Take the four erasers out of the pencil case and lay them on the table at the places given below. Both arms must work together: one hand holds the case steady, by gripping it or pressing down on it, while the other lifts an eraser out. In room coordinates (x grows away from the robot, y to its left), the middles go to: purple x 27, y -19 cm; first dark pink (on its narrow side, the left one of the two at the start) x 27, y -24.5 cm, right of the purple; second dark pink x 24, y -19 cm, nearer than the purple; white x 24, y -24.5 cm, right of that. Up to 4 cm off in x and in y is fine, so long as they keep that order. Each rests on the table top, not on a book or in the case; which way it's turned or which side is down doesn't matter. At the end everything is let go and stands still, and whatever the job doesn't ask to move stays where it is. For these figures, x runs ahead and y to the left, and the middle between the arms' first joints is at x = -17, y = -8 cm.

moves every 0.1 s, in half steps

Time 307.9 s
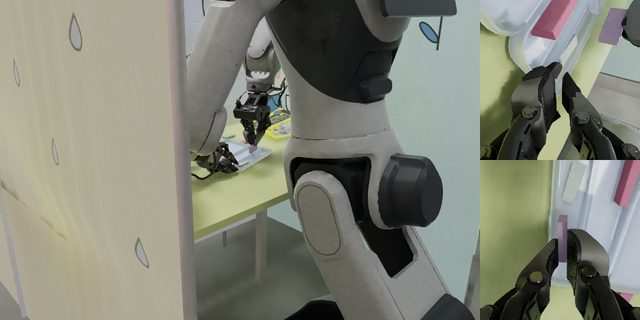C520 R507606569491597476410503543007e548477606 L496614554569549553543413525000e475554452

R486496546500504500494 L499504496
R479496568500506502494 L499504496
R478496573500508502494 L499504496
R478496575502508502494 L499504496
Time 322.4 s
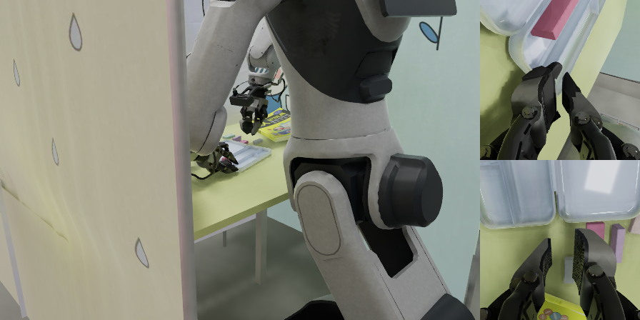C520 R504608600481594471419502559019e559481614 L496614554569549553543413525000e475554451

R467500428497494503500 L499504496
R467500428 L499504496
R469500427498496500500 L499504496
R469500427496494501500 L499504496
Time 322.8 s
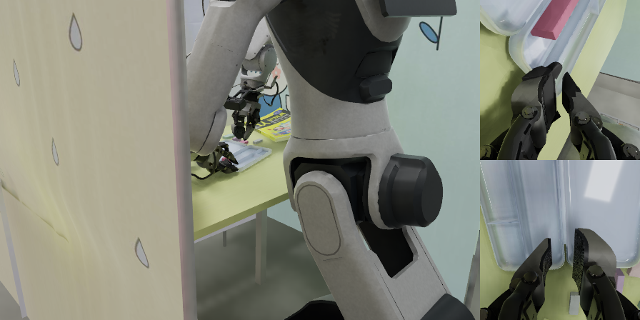C520 R498607586481593469418502557019e553482611 L496614554569549553543413525000e475554451

R467502428496494501500 L499504496
R470502431 L499504496
R479500453 L499504496
R485500462498496502500 L499504496
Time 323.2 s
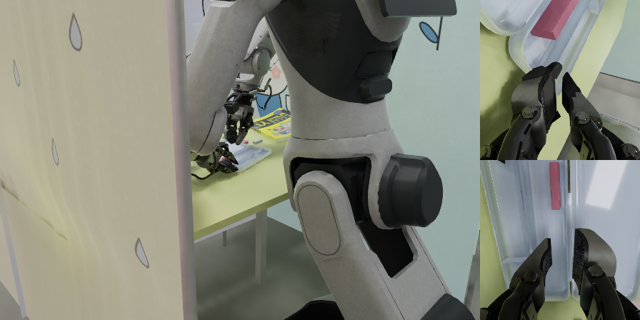C520 R493607576481593468417502555019e548484608 L496614554569549553543413525000e475554451

R483502463 L499504496
R485502460 L499504496
R489502468 L499504496
R491500477 L499504496
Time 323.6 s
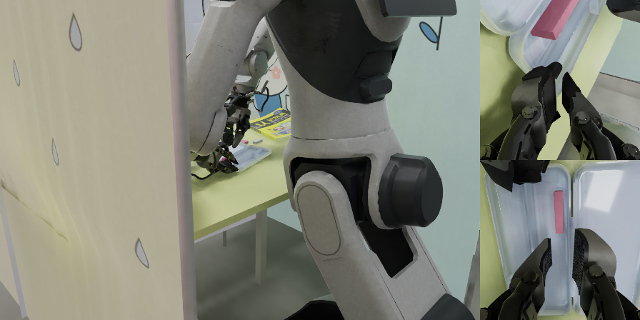C520 R490608570481593467416502554019e546485606 L496614554569549553543413525000e475554451

R492502481498498500500 L499504496
R492504483 L499504496
R494506483 L499504496
R494504483 L499504496
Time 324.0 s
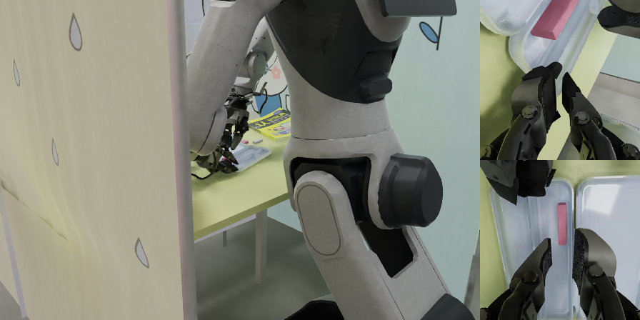C520 R489608567481592466416502554019e545486605 L496614554569549553543413525000e475554451

R492504483 L499504496
R493504485 L499504496
R493504489 L499504496
R497502495 L499504496
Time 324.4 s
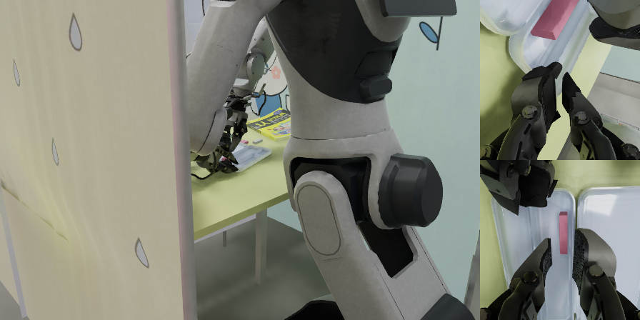C520 R488609565481592466416502554019e544487604 L496614554569549553543413525000e475554451

L499504496
L499504496
L499504496
L499504496
L499504496
L499504496
L499504496
L499504496
R500506502 L499504496
R500514502500498500500 L499504496
R500518502 L499504496
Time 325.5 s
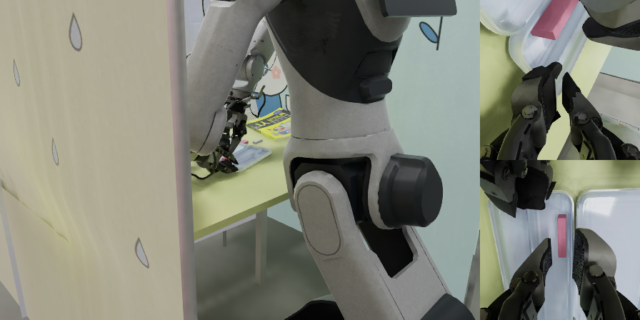C520 R488611565481592466415502553019e543488604 L496614554569549553543413525000e475554451

R502518502 L499504496
R502514502 L499504496
R502512500 L499504496
R502508500500500500481 L499504496
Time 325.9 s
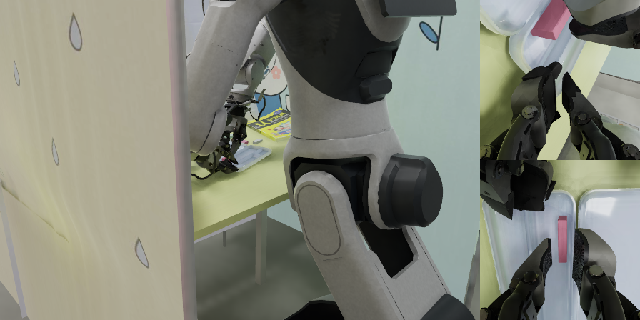C520 R488613565481592466415502553014e542490604 L496614554569549553543413525000e475554451

R502504502500500500481 L499504496
R500502502502500500492 L499504496
R500502502502500500494 L499504496
R500500502500500500494 L499504496
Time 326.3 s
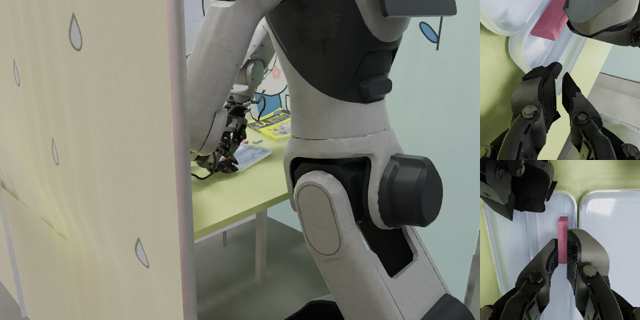C520 R488613565481592466415502553007e542490603 L496614554569549553543413525000e475554451

R500500502500500500494 L499504496
R500492502 L499504496
R500484502 L499504496
R500464502 L499504496
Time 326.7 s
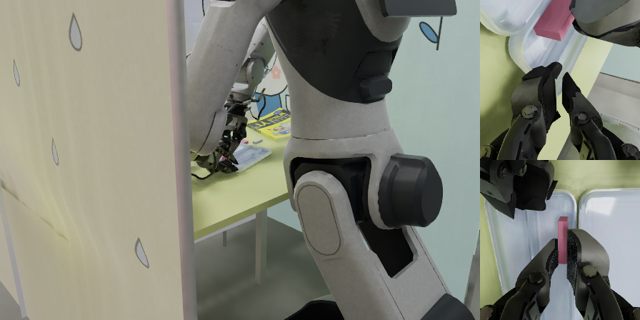C520 R488611565481592467415502553007e543488604 L496614554569549553543413525000e475554451

R500448502 L499504496
R498464500 L499504496
R498486500 L499504496
L499504496
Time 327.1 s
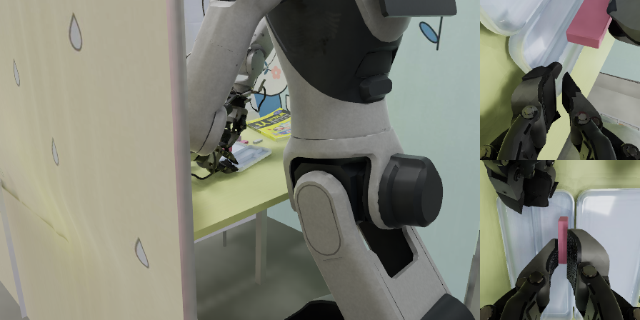C520 R488606565481592467415502553007e544484604 L496614554569549553543413525000e475554451

L499504496
L499504496
L499504496
L499504496
L499504496
R505500523 L499504496
R513498546 L499504496
R518500568 L499504496
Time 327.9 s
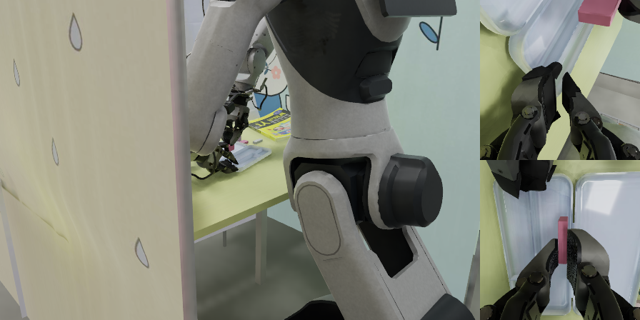C520 R490606570482592466415503553007e547483606 L496614554569549553543413525000e475554451

R519498574 L499504496
R520500578 L499504496
R520500578500500502494 L499504496
R521500575 L499504496
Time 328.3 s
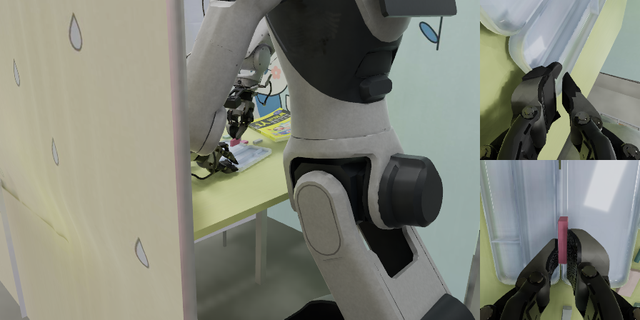C520 R494605584481592465415502552007e552483610 L496614554569549553543413525000e475554451

R521500575 L499504496
R519500576 L499504496
R519502576 L499504496
R519502576 L499504496
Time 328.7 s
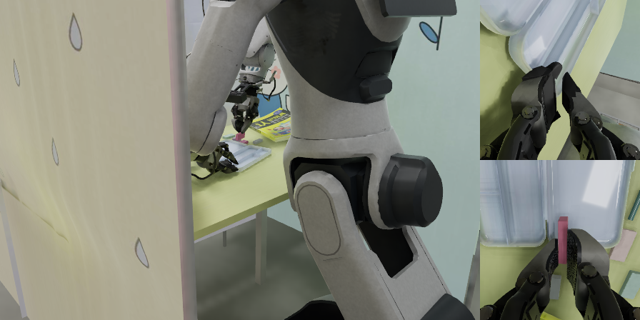C520 R498605599481592466415502552007e557483613 L496614554569549553543413525000e475554451

R521504575 L499504496
R523504575 L499504496
R523504573502500500494 L499504496
R515504546 L499504496
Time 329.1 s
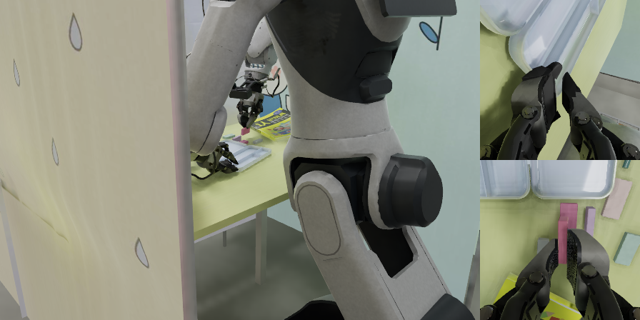C520 R502605612481592466415502552007e560485615 L496614554569549553543413525000e475554451

R511506539 L499504496
R513508540 L499504496
R515508546 L499504496
R510506526 L499504496
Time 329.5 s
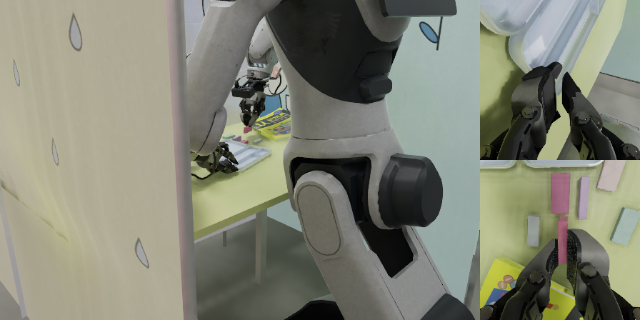C520 R504606620481592466415501552007e562488616 L496614554569549553543413525000e475554451

R505516513 L499504496
R504522509 L499504496
R506524507 L499504496
R503520505 L499504496
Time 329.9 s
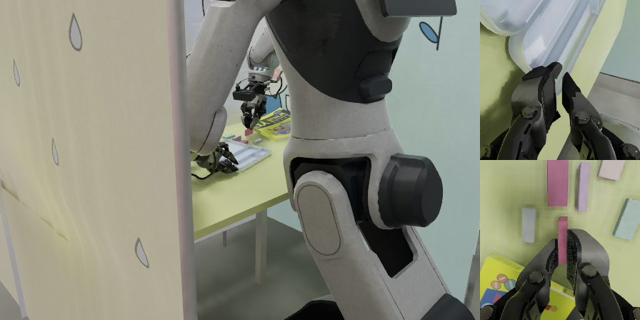C520 R505610622481592466415502552007e561491616 L496614554569549553543413525000e475554451

R503516503e484510493 L499504496
R500514502e484508493 L499504496
R500516500 L499504496
R500512498 L499504496
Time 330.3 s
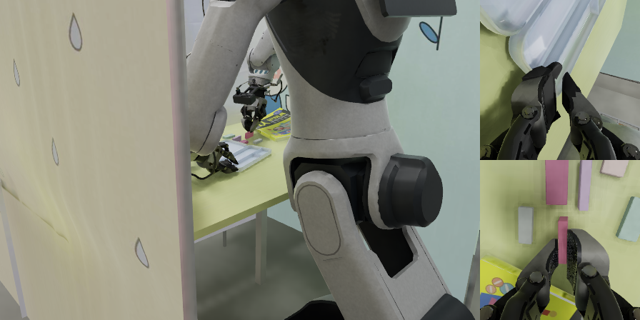C520 R505612622481592466415502552007e559492615 L496614554569549553543413525000e475554451

R502510498 L499504496
R500510500 L499504496
R500508500500498500514 L499504496
R500504500500498500512 L499504496
